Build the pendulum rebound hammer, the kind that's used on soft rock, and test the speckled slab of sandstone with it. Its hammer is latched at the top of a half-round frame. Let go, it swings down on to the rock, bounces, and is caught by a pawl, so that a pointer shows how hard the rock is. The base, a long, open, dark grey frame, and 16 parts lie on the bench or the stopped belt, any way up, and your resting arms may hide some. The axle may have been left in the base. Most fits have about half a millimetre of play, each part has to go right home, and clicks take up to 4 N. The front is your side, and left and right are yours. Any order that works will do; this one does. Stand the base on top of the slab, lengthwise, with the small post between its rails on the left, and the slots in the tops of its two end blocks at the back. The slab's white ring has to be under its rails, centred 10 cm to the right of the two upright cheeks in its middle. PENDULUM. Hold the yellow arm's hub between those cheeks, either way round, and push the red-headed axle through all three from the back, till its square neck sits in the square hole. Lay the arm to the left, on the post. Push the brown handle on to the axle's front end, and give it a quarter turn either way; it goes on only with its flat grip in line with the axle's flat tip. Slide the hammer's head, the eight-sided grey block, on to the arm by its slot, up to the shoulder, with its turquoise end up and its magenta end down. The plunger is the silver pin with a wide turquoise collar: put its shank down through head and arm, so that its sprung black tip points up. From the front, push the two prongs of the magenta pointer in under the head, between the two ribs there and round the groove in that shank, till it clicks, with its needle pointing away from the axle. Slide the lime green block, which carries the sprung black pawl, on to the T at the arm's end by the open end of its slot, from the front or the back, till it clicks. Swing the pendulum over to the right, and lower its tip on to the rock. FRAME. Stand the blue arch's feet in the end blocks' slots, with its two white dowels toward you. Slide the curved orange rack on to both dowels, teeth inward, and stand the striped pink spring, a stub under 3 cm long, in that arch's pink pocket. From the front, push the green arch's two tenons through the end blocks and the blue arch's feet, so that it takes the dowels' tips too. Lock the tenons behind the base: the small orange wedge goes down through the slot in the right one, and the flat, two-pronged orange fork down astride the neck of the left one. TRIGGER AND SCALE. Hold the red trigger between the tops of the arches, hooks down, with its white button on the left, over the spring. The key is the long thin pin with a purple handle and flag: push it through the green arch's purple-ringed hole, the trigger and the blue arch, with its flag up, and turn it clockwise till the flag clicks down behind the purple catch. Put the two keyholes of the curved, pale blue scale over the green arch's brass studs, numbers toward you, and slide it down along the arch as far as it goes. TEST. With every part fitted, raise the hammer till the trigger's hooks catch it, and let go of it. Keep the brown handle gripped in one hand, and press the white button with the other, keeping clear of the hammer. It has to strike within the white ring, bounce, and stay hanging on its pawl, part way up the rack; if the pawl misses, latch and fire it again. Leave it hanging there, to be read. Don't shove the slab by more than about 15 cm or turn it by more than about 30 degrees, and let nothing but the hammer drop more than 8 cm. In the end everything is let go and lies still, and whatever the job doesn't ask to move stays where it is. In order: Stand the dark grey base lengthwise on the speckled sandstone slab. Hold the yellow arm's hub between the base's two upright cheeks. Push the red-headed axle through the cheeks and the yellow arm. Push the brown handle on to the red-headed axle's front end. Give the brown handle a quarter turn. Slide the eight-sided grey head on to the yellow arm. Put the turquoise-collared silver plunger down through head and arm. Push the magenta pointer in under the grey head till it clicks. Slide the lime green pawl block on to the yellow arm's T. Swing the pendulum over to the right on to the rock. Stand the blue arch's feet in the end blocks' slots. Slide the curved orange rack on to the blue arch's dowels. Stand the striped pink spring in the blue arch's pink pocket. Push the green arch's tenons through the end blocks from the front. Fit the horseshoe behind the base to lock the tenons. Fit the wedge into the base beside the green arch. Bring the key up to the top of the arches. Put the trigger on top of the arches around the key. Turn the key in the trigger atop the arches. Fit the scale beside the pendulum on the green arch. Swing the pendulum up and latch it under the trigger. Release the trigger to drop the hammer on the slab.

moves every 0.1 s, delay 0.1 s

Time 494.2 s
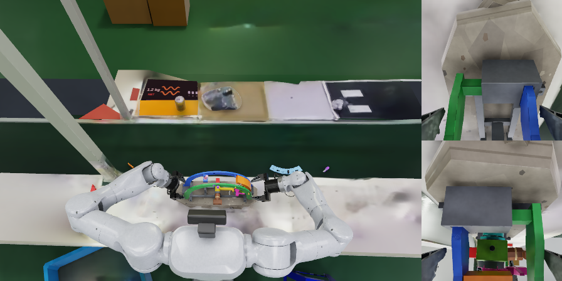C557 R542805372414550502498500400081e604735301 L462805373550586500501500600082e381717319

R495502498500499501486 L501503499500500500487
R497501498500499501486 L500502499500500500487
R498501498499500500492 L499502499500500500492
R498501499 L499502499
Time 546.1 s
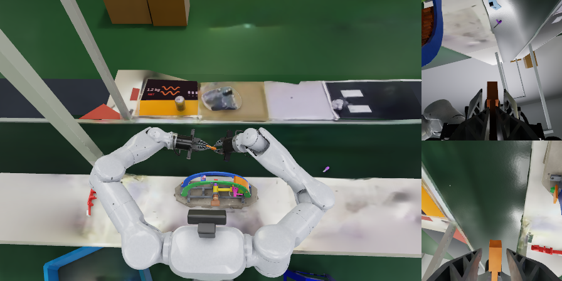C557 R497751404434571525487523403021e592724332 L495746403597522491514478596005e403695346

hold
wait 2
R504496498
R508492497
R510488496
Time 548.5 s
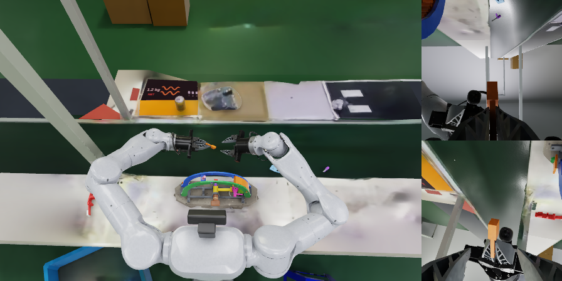C557 R506741400417548528480520404039e601727318 L495743404599516498501505600005e400696344

R506512500498502517500 L500501498482494495496
R506512500498501517500 L501501498483495495496
R505512500498501517500 L501501498482495495496
R505512500498501517500 L500502499482495495496
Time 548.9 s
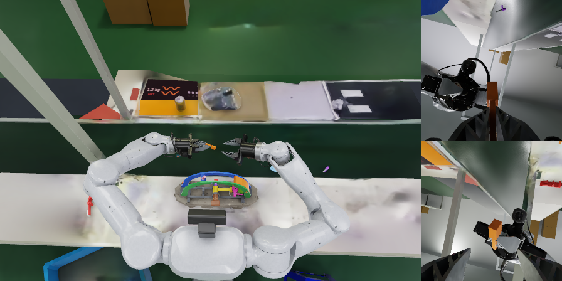C557 R508744400407525528475513404039e602732312 L495743404600508503494531595005e398698342

R504512500498500517500 L500503499482496495496
R503512500498499517500 L500503499482496495496
R503511500498499517500 L501502498483496495496e493512495
R501508500499500511500 L501502498490498497496e495510496
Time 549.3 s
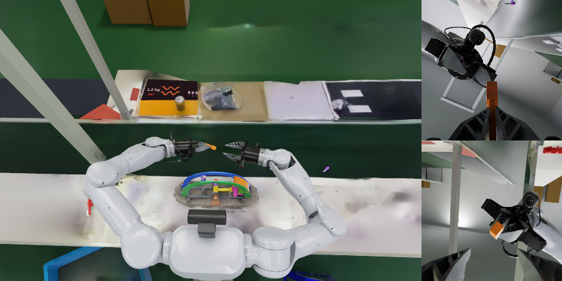C557 R509747400404502526474505404039e600738310 L495744404600503509491554584005e396700341

R500508500499499510500 L500501499491498496496
R501505500499498513500 L500502499488498495496
R501507501499499511500 L500503498489498496496
R500506501499499509500 L501503498487498495496
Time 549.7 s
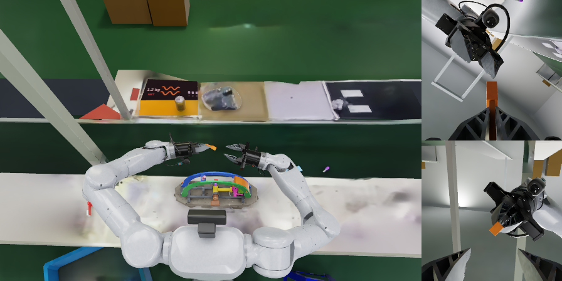C557 R510749400404488525475500403039e597743310 L494745404599499512492566575005e395703340

R501505500499499510500 L500502499484498493496
R500504500499500507500 L500504499482498493496
R499504500 L500504499482498493496
L501504498483498493496
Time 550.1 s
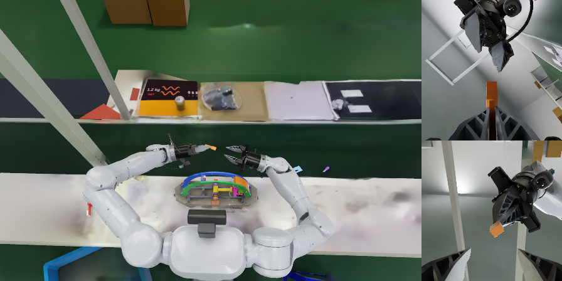C557 R510750399405480524476497403039e594746310 L494745405598493517497583556005e394705340

L501504498483498492496
L500503499482499492496
L500504499482499492496
L500503499483499492496e498513497
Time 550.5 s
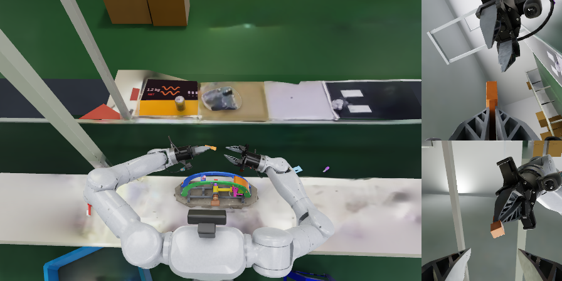C557 R510750400405480524476497403039e594747310 L494746405597486522506594534005e394708339

L501504498483500491496e498513497
L500503499483500491496
L500504499483500491496
L501503499484501491496
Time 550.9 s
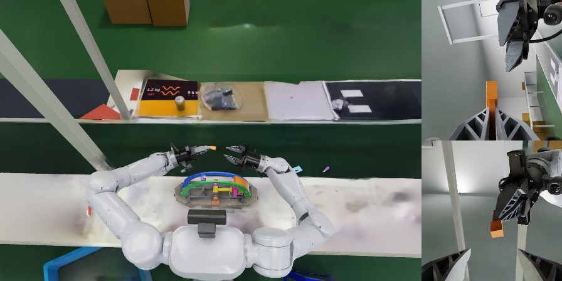C557 R510750400405480524476497403039e594747310 L493748405594480527518598510005e394712339

L502504498484501490496
L501503499487501492496
L501503498489501493496
L501501499494500496496
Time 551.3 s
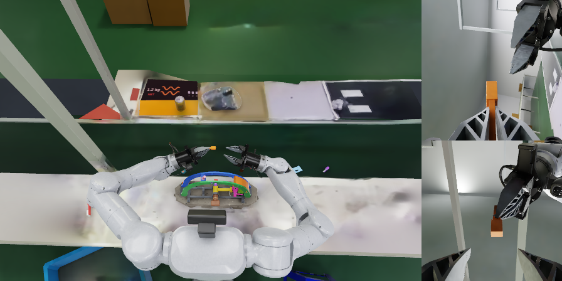C557 R510750400405479524476497403039e594747310 L493749405592475531529595491005e394714339

L502501499
hold
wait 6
R495498502500500500491
R490497502500500499491
